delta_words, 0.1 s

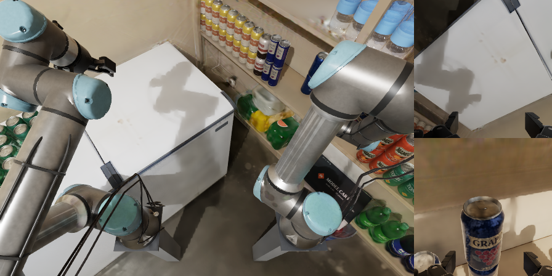R 663 787 631, 78 58 24, 29 0 -96, 88. L -349 507 550, -2 87 50, -100 -1 -1, 87. Camera 977, -2 85 52, 100 2 0

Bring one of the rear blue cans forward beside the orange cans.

R right 9 down 1 away 6 tipaway 0 close 10
